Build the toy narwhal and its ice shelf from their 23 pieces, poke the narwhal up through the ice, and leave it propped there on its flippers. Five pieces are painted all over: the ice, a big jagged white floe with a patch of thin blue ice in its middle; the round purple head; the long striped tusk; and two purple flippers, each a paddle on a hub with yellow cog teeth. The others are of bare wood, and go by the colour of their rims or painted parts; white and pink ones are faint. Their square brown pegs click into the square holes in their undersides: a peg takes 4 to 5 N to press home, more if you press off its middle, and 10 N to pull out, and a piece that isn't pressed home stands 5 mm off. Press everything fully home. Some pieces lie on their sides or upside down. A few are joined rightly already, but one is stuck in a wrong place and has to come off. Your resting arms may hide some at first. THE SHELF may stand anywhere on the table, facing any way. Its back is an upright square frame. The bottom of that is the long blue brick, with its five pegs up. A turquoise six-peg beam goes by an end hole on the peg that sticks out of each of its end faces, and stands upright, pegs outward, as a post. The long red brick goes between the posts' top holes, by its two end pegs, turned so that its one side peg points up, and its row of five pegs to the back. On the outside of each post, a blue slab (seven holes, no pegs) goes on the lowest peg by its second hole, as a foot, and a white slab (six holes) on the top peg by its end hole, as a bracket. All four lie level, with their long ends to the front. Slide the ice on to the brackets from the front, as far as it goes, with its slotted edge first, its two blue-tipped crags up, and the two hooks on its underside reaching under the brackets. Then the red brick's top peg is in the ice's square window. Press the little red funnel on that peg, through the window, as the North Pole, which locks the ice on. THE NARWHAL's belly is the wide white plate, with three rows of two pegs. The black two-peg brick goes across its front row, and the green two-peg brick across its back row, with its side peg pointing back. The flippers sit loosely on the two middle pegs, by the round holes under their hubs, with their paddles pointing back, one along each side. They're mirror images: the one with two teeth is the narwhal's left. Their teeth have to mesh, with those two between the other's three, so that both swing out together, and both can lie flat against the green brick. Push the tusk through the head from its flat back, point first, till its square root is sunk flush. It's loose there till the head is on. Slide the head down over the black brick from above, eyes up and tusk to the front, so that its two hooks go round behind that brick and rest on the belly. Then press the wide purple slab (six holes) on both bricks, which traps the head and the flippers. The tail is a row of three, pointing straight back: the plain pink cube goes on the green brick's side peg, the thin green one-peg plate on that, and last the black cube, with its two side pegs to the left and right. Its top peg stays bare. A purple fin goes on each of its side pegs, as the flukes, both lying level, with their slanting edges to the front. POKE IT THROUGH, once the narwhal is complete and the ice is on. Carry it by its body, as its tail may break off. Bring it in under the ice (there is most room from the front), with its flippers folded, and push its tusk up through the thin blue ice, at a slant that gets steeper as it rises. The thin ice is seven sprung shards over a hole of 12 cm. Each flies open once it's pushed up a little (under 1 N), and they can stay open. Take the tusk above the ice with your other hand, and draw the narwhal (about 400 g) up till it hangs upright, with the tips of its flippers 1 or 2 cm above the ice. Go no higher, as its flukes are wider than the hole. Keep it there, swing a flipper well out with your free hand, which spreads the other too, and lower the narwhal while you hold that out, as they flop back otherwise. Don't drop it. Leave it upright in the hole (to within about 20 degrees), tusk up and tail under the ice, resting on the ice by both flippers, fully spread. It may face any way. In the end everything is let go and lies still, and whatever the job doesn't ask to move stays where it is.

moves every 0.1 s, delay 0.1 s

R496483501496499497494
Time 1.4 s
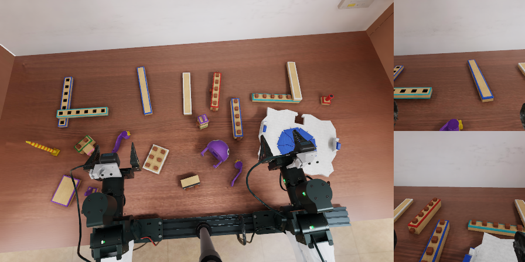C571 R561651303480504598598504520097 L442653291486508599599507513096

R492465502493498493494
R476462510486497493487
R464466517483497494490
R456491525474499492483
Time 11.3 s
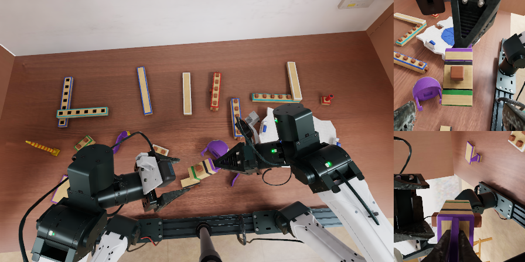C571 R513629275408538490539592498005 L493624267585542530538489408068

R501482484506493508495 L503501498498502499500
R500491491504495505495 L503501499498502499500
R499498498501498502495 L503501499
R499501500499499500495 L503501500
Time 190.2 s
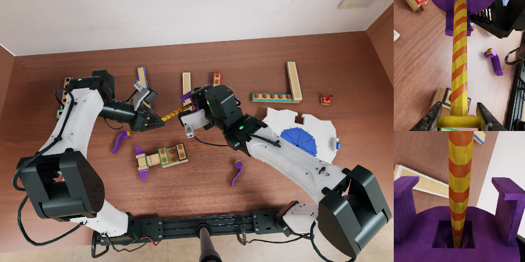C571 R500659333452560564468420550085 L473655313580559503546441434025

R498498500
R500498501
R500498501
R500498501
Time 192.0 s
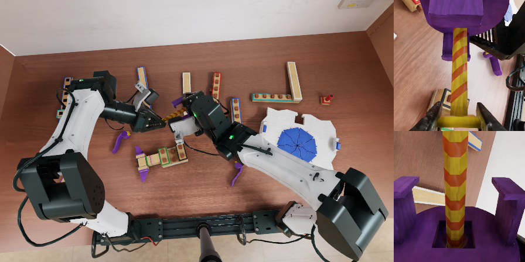C571 R494658328454558567470419550085 L474655312581559503545441434025

R491500491 L500502501501501500490
R490500490 L500502501
R490500490500500500490 L500502500
R492501492 L499502501
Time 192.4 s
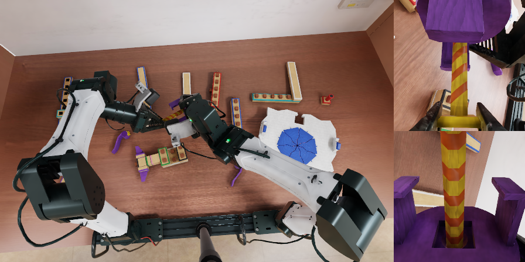C571 R492658326455557569471418549085 L474655312581559502545441433026

R494501494 L499502501
R496501496 L498502501
R496501496 L498502501
R496501496 L498502501
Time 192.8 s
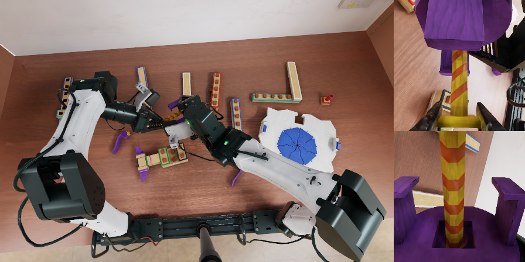C571 R491658325455557569472418549085 L474655312581559502544441432026

R496501497 L498502502
R497501497 L498502502
R497501498 L498502502
R497501498 L498502502
R498501498 L498502502
R498501498 L499502501
R497501498 L499502501
R498501498 L499502501
R498501498 L499502501
R498501498 L499502501
R498501498 L499502501
R498501498 L499502501
R498501498 L499502501
R498500498
R498500499
hold
L500501501500501501517
L500500501500501500517
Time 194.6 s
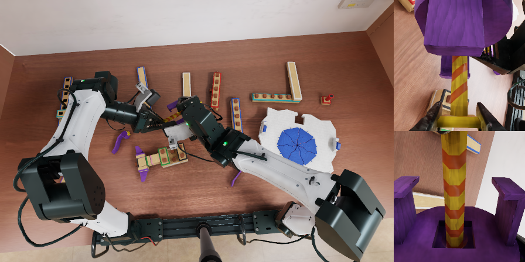C571 R491658324455557569471418549085 L474655312581559502544442432027

L500500501500501500515
R502498503
R503497505
R503498504
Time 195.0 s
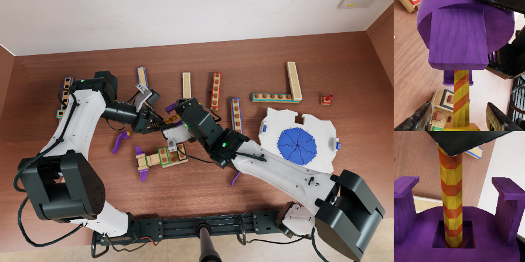C571 R490659323454558567470419550085 L474655312581559502545442432041

R504498505 L479487503500500502500
R504498505 L458473506502499505500
R504498505 L464476506501492502500
R504498505 L482488501499487498500
R504498505 L495497494489482494491
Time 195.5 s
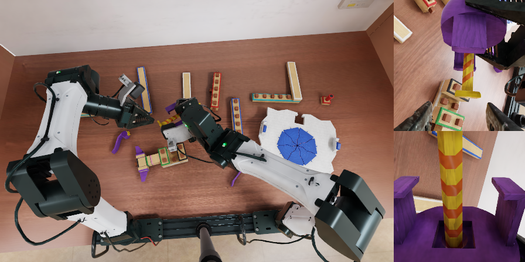C571 R490659323454558567470419550085 L463650314579561507551442436041

R503498504 L499495490481476490491
R503498503 L497492491476470486487
R502499503 L497493490472466483491
R502498503 L498494487469466480487
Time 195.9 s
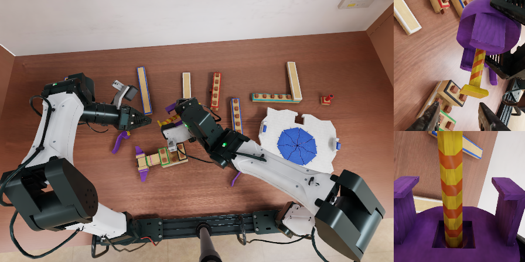C571 R490659323454558567470419550085 L462651313581557518558429461025

R502499503 L500494485466467477491
R502498503 L502497486465468474489
R502499503 L505499488465470473492
R502498503 L513498490463473471492
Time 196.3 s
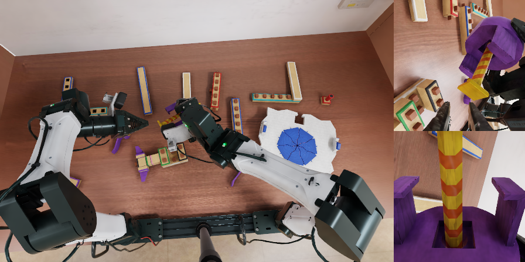C571 R490659323454558567470419550085 L460654310583547530549413502009

R502499503 L520496493462477469500
R502498503 L520494493462480469495
R502498503 L519492492461483468500
R502499503 L516491491465486472500
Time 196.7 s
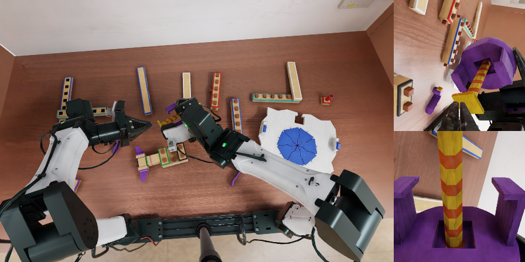C571 R490659323454558567470419550085 L463656311586535538522409535000

R503499503 L514491490468489475500
R502498503 L512492489474493480500
R502499503 L510493490480496484500
R502499503 L508498491486498489500
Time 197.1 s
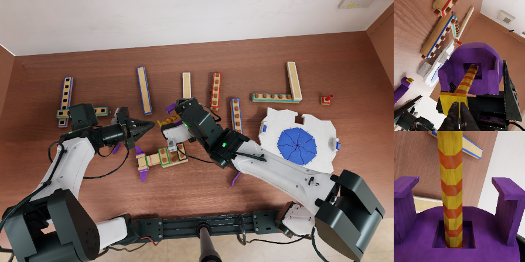C571 R490659323454558567470419550085 L465655311588528540501417556000

R502499503 L507502492491500492500
R503499503 L506503492494501494500
R502499503 L505503493496502496500
R502499503 L505503493497502496500
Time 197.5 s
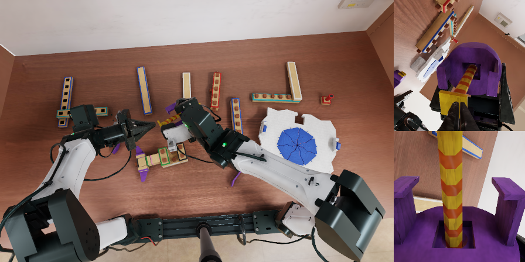C571 R490659323454558567470419550085 L465656311588526539497420560000

R502498503 L505502494498502497500
R502499503 L505500495499501497500
R502499503 L505500494499501497500
R502499503 L505500493498502497500
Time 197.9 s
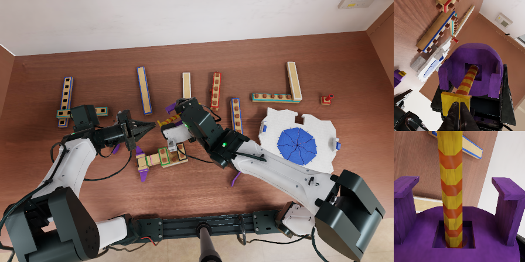C571 R490659323454558567470419550085 L465656312588526540497420560000

R502498503 L505500492497502497500
R502498503 L505499494498502497500
R502499503 L504499496
R502499503 L504499496500501497500
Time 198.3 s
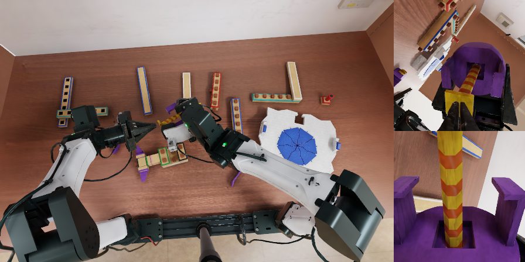C571 R490659323454558567470419550085 L466657311588526539496422562000

R502499502 L504499496
R501499502 L505499495499501497500
R501499502 L505500493497502497500
R501498502 L505500492497502497500
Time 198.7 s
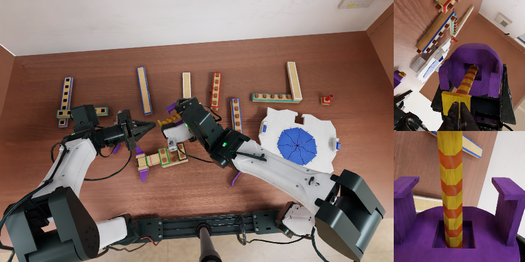C571 R490659323454558567470419550085 L465656311588526539496421561000

R501498502 L505500494498502497500
R501499502 L504499496
R501499502 L504499496
R501499502 L504498496
R501499502 L504498496
R501499502 L513494500500500498500
R501499502 L521490505
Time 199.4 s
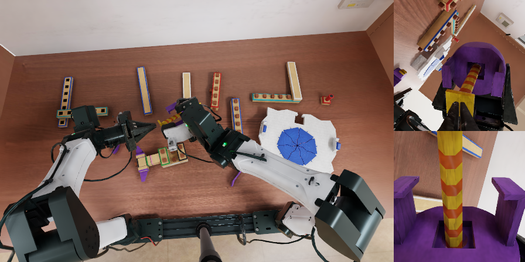C571 R490658323454558567470418550085 L466656312588525540498418558000

R500500500 L528492503493498496500
R499501498 L529497503488497496500
R497501497 L529509504483497495500
R497501496 L528517506481497496500
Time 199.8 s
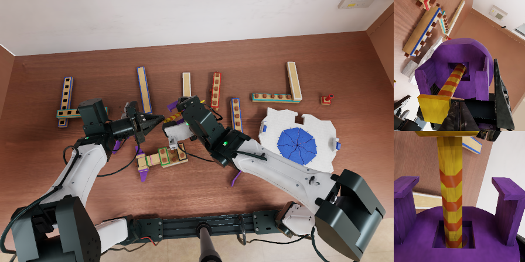C571 R491658325455557569471418550085 L475652317589522540498415553000

R497502496 L526512512484496497500
R497502496 L526506517488495498500
R497500496 L521504514490496499500
R495499495 L515503510492497499500
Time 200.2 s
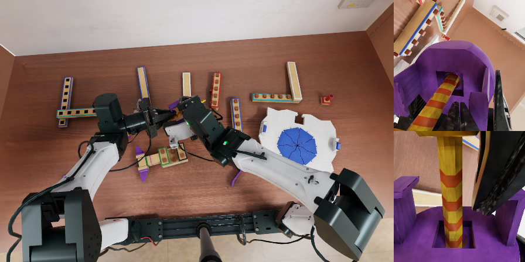C571 R493659326458557570471418550085 L482653322589523540495419558000

R492500492498496502490 L513503507494498499500
R490500490498495502490 L513502507495498499500
R488500489497494503490 L512508500495500500500
R486500487498494503490 L511513492494501500500
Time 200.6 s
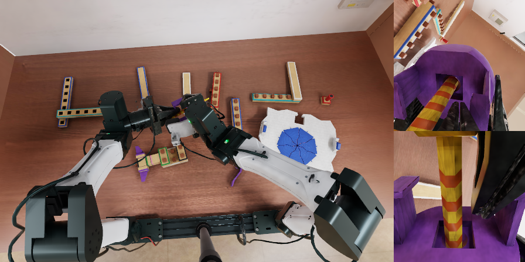C571 R495659327461558572471418550085 L484653323588523541493420559000

R484499487498493503490 L498511486495501500500
R484499487498493503490 L489510482495500500500
R484498487498493504490 L488508481496501500500
R488496490499495504490 L487504481
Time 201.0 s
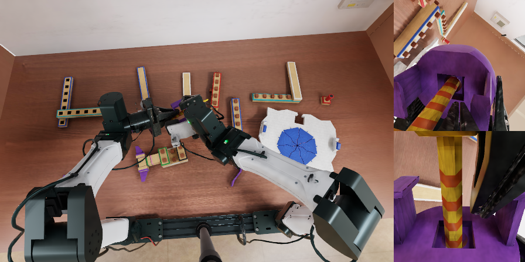C571 R492660325458559569469419550085 L482654321588524540493422562000

R492495494499498503490 L486503483499501500500
R495495496 L486502484
R498494499 L487502486
R499494499 L490499486502500500500
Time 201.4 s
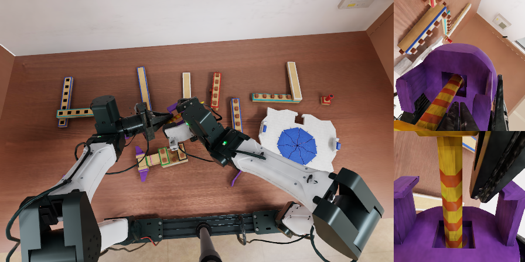C571 R491660324455559567469419550085 L478655318588525540493423564000

R499494499 L495499488
R499494500 L500501489501502500500
R499494500 L504504491
R499494500 L505506492499503499500
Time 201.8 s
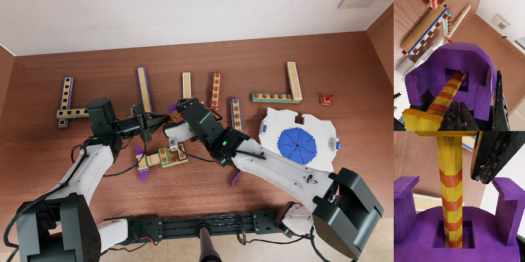C571 R491660324455559566469420551085 L476655317588525541494422562000

R499494500 L506506492499503499500
R499494500 L505507492499503499500
R499494500 L505507492498503499500
R499494500 L505507492498503499500
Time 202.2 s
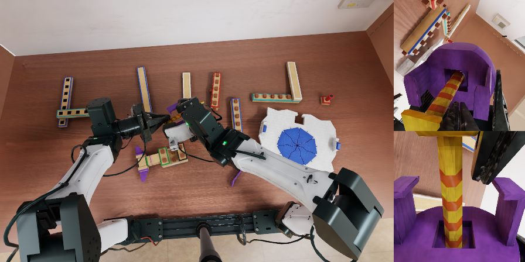C571 R491660324455559566469420551085 L476655317588525541494421561000

R499494500 L505507492498503499500
R499494500 L505507492498502499500
R499494500 L505507492497502499500
R499494500 L505508492497502499500
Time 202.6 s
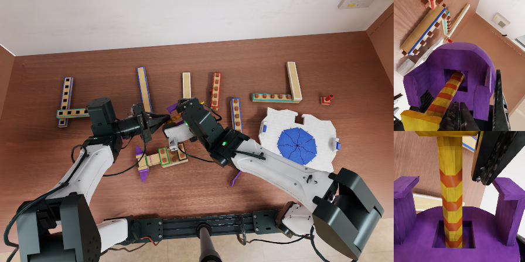C571 R491660324455559567470419551085 L477654317588525541494421561000

R499494500 L505508492497502499500
R499494500 L505508492497502499500
R499495501 L505508492496502499500
R499495501 L505508492496502499500
R500495501 L505508492496502499500
R499495501 L505508492496502499500
R499495501 L504508492496502499500
R499495501 L490505491497501499500
R500495501 L475502490498500499500
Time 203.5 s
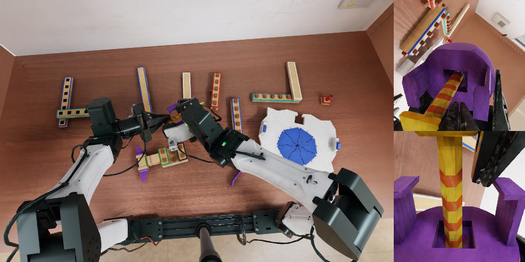C571 R490661323455560567469420551085 L476655317588525540494422562000

R500493503 L475498492
R501496504 L474499489507501500500
R502499503501501500490 L474502484507503500500
R503500503 L493504488506503501500
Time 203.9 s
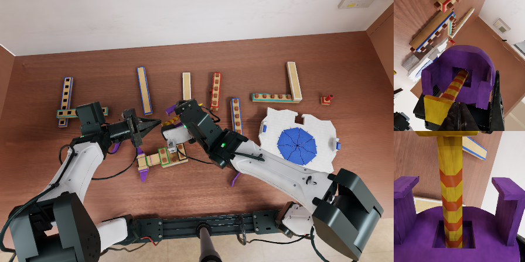C571 R489660323454559566470419551085 L467657312588527539490430570000

R504501502 L516502499510503504500
R504501502 L530503505504502501500
R504502502 L533511502489500497500
R502501501 L529511506485497496500
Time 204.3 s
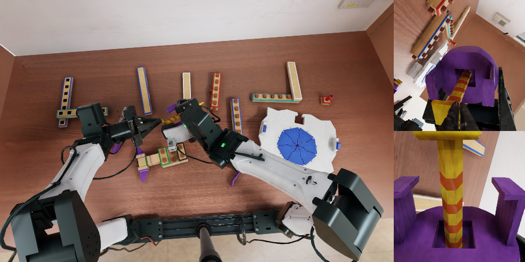C571 R492660325458558569471419551085 L471656316587525542497417556000

R497502497498497501490 L532510505485498495500
R494502495498496501490 L531503510488499495500
R494502495498496501490 L526496516491497497500
R495501496499497501490 L517494516493497498500
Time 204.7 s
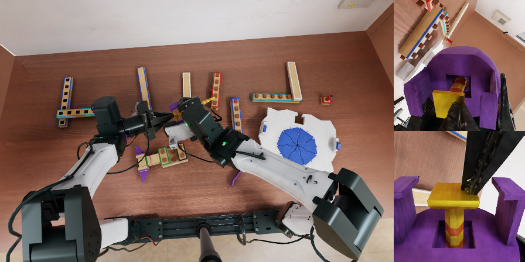C571 R492660325458559569471419551085 L481656320589524539495420559000

R496501497499497500490 L510493514496496499500
R496502497 L507496511497497499500
R497504496499496499490 L508497510498497500500
R497505495498496499490 L508497509498498500500
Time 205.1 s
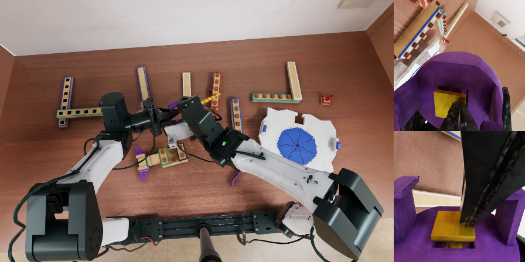C571 R491659325458557570473418551085 L484655323589524540493422562000

R497505494498496499490 L508495510
R497506494498496499490 L508494510
R497506494498495499490 L507501501500500500500
R496507493498495499490 L506507492499502500500
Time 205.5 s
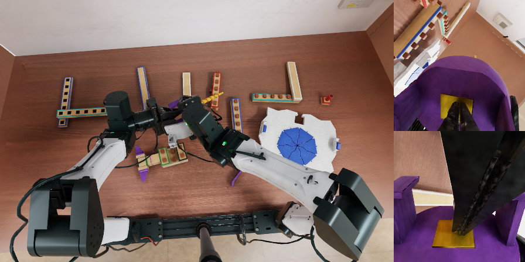C571 R492658326458557571474418551085 L486656324589524539493422563000

R496508493497494498490 L493505486499501500500
R496508492497494498490 L483502482499500500500
R496508493497495498490 L479498481
R498507494498496498490 L479493483503500500500
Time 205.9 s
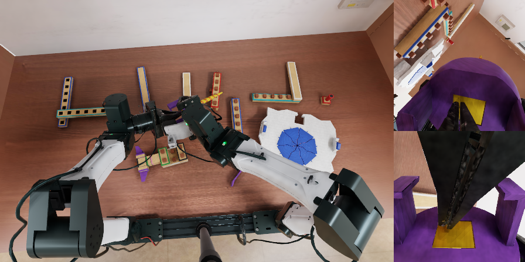C571 R491658325456557569474418551085 L482657321588526540493425566000

R499507495499496497490 L484494483504501500500
R499507495499497497490 L488497483504502499500
R499507496499497497490 L490498484503502499500
R500507496499497497490 L492498485502502499500
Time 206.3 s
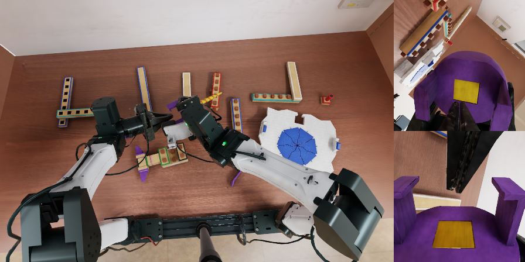C571 R490658325456557569474418551085 L477657318588525541492424564000

R500507496499497497490 L498500487502503499500
R501507497499497497490 L503502490502504499500
R501507497499497497490 L505505491500504499500
R500507496499497497490 L506506492499503499500
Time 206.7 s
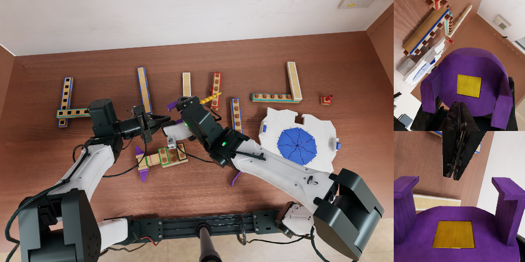C571 R490658325456557569474418551085 L476656317588525540493422563000

R500507496499497497490 L506507492498503499500
R501507497499497497490 L505506493498503499500
R501507497499497497490 L505506492498503499500
R500507496499497497490 L504505493498502499500
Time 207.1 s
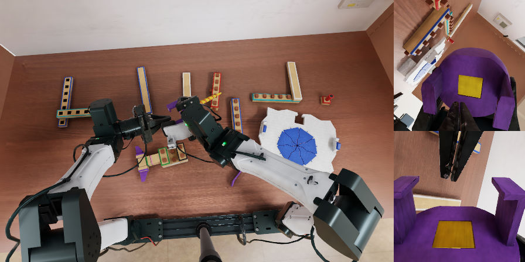C571 R490658325456557569474418551085 L477657317588525540494422563000

R501507496499497497490 L504504493498502499500
R501507497499497497490 L504504492498502499500
R500507496499497497490 L504504493498502499500
R500507497499497497490 L504504493498502499500
R501507497499497497490 L504504492498502499500
R501507497499497497490 L504504493498502499500
R500507496499497497490 L504504493498502499500
R500507496499497497490 L504504493498502499500
R501507497499497497490 L504504493498502499500
R501507497499497497490 L504504493498502499500
R501507496499497497490 L503504493
R501508496499497497490 L502503494
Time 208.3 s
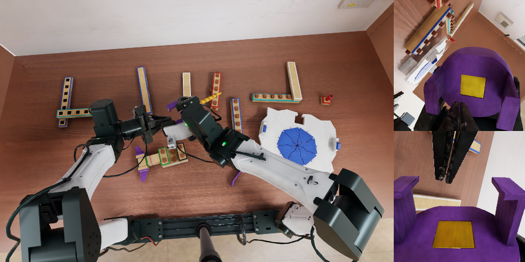C571 R490658325456557569474418551085 L477658316589525538494423563000

R500507497499497497490 L501502496
R501507497499497497490 L501501497
R501507496499497497490 L501501498
R501507496499497497490 L501500498
R501507497499497497490 L501500498
R501507497499497497490
R501507496499497497490
R500507496499497497490
R500507496499497497490
R501507497499497497490
R501507496499497497490
R500507496499497497490
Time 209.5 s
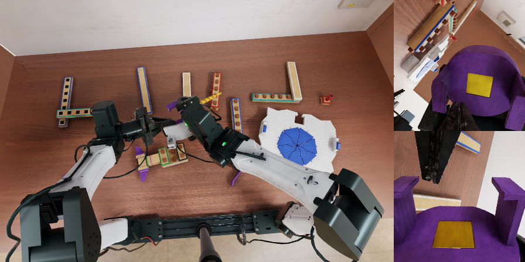C571 R490658325456557569474418551085 L478658316589525538494424564000

R501507497499497497490
R500493495497498498490 L489489501503496506500
R500478493496499499490 L478478503506493511500
R499488486488499497490 L474476497510492518500
R498503480482500495490 L471479493514492523500
R502517474477502492490 L480502474509495527500
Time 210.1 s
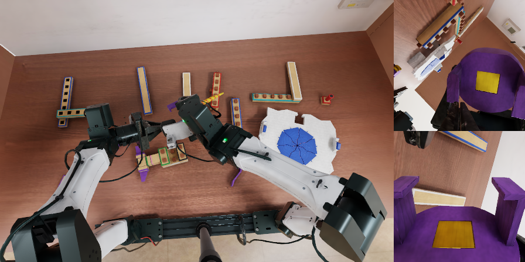C571 R492655321461567563469426560085 L474655308585535539498428569000

R504522472474504491490 L486518462504497529500
R505524473473506490490 L487525459503496531500
R505525474473507490490 L485526462502494532500
R504526474473507490490 L486524466501492532500
